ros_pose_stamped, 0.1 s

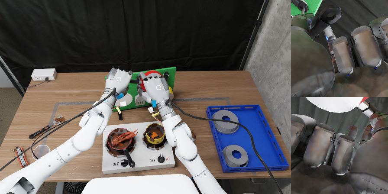R 591 -1 341, 80 36 -48, -56 17 -81, 28, tips -62 -144 232, -58 -180 232, -30 -144 134, -9 -147 130, 10 -154 122. L 613 55 324, 72 2 -69, 69 -15 71, 15, tips -57 157 221, -58 181 223, -30 153 127, -9 155 124, 10 161 115. Camera -88 3 1013, 66 -3 -75, -4 -100 0
right_pose: {position: {x: 0.5907, y: -0.0008, z: 0.3410}, orientation: {x: -0.616, y: 0.600, z: -0.190, w: 0.473}}
right_gripper: {position: 0.0276}
right_thumb: {thumb_x: -0.0624, thumb_y: -0.1442, thumb_z: 0.2321}
right_index: {index_x: -0.0583, index_y: -0.1798, index_z: 0.2323}
right_middle: {middle_x: -0.0298, middle_y: -0.1444, middle_z: 0.1339}
right_ring: {ring_x: -0.0090, ring_y: -0.1467, ring_z: 0.1304}
right_little: {little_x: 0.0100, little_y: -0.1536, little_z: 0.1224}
left_pose: {position: {x: 0.6127, y: 0.0554, z: 0.3242}, orientation: {x: 0.696, y: 0.601, z: 0.303, w: 0.250}}
left_gripper: {position: 0.0145}
left_thumb: {thumb_x: -0.0567, thumb_y: 0.1567, thumb_z: 0.2210}
left_index: {index_x: -0.0579, index_y: 0.1813, index_z: 0.2231}
left_middle: {middle_x: -0.0300, middle_y: 0.1533, middle_z: 0.1274}
left_ring: {ring_x: -0.0091, ring_y: 0.1550, ring_z: 0.1235}
left_little: {little_x: 0.0102, little_y: 0.1608, little_z: 0.1153}

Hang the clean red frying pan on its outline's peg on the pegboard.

right_pose: {position: {x: 0.5584, y: -0.0163, z: 0.3171}, orientation: {x: -0.621, y: 0.600, z: -0.185, w: 0.469}}
right_gripper: {position: 0.0299}
right_thumb: {thumb_x: -0.0619, thumb_y: -0.1451, thumb_z: 0.2318}
right_index: {index_x: -0.0580, index_y: -0.1790, index_z: 0.2321}
right_middle: {middle_x: -0.0298, middle_y: -0.1443, middle_z: 0.1340}
left_pose: {position: {x: 0.6143, y: 0.0562, z: 0.3280}, orientation: {x: 0.694, y: 0.601, z: 0.306, w: 0.252}}
left_gripper: {position: 0.0000}
left_index: {index_x: -0.0581, index_y: 0.1816, index_z: 0.2231}
